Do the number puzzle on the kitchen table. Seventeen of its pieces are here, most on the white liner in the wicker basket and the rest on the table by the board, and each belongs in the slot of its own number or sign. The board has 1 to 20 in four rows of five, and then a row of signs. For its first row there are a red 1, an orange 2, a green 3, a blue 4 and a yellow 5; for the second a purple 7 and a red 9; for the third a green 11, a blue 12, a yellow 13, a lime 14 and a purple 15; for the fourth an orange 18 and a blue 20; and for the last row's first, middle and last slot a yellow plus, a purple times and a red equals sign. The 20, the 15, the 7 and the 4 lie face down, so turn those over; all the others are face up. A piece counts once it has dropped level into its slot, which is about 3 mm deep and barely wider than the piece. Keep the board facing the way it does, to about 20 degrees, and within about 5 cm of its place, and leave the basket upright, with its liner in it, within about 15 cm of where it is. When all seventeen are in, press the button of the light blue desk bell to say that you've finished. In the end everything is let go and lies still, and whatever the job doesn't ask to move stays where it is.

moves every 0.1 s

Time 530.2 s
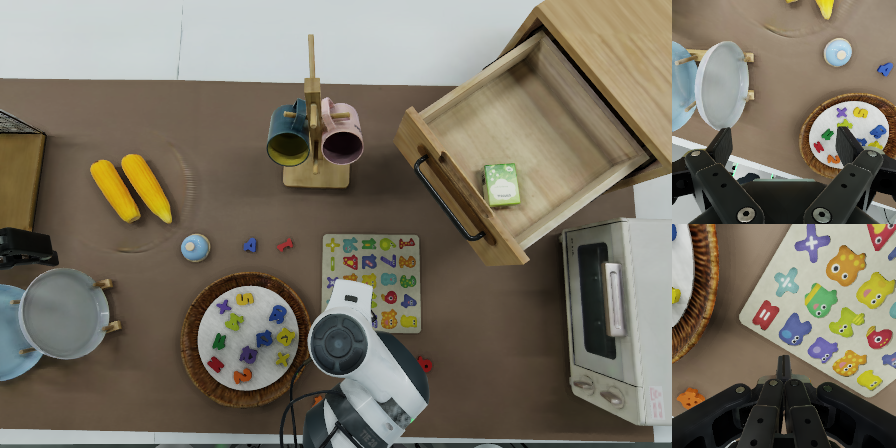C581 R508697220505599490587501549000e577581145 L393628249499600490594504534087e397580138

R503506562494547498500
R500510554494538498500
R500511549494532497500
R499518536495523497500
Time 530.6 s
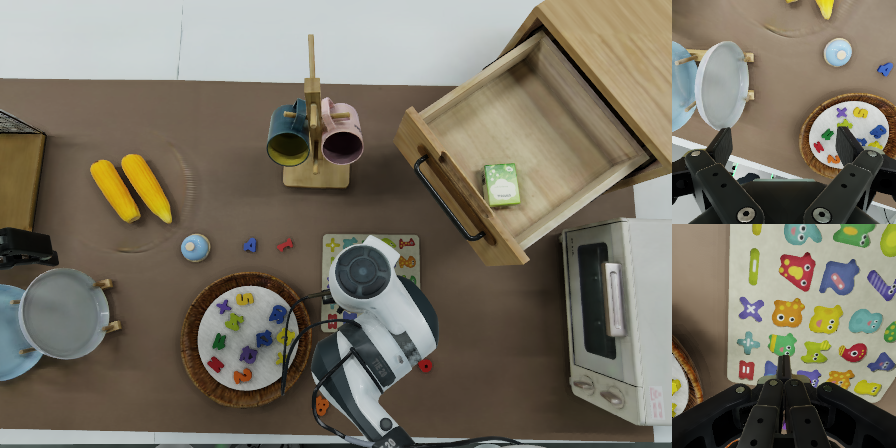C581 R510699236500599486599502513000e575585156 L393628249499600490594504534087e397580138

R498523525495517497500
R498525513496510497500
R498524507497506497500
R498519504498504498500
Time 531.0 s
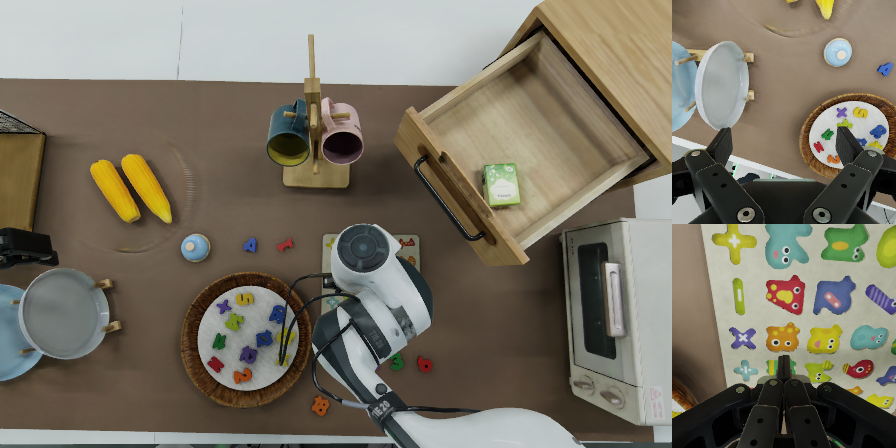C581 R510705240499599483600501504000e573589162 L393628249499600490594504534087e397580138

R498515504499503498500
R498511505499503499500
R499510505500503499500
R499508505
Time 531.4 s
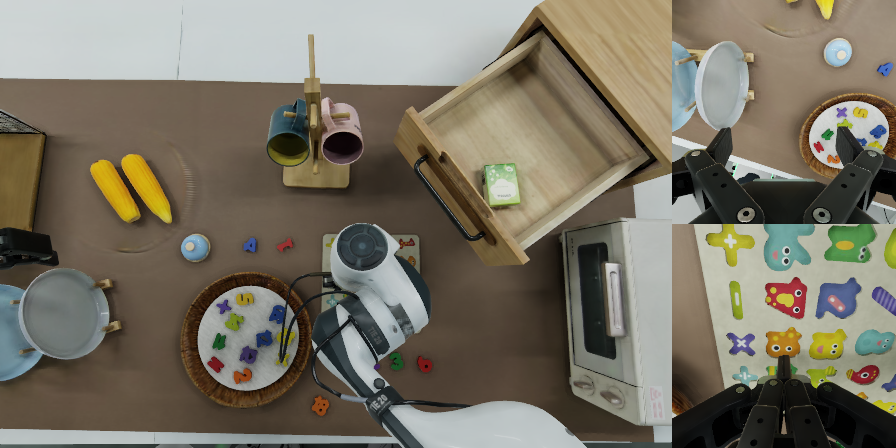C581 R510707240499599483600501503000e573589163 L393628249499600490594504534087e397580138

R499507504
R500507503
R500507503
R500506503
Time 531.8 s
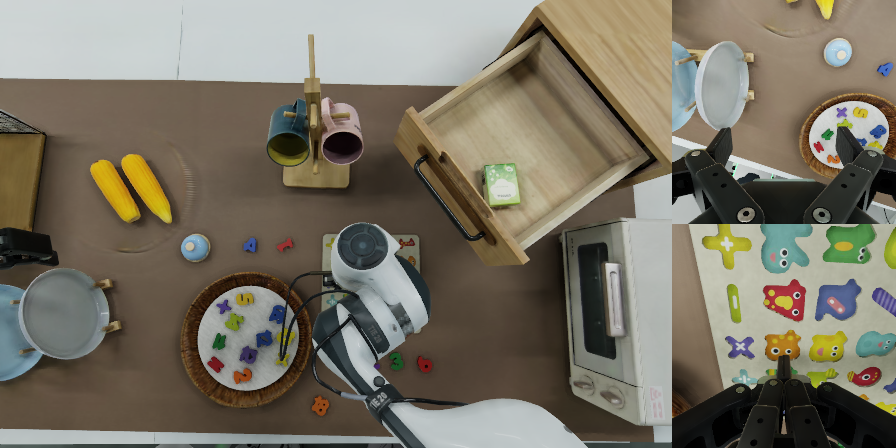C581 R510708241499599483600501502000e573590163 L393628249499600490594504534087e397580138

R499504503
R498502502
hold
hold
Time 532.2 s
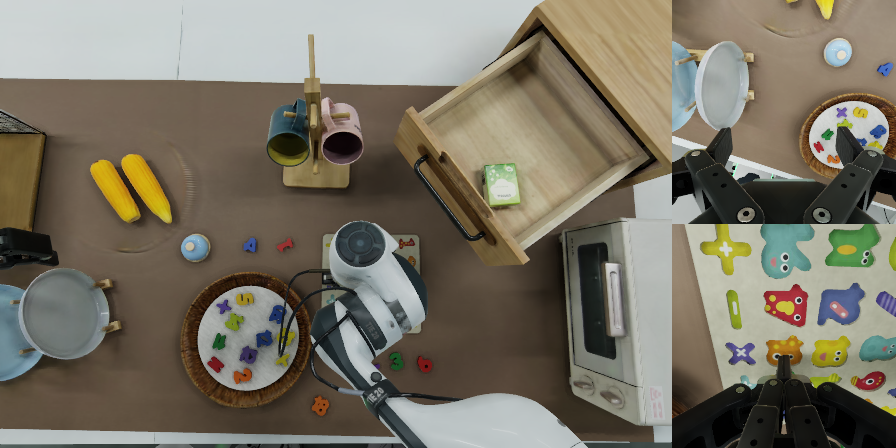C581 R510709241499598483600501501000e572591164 L393628249499600490594504534087e397580138

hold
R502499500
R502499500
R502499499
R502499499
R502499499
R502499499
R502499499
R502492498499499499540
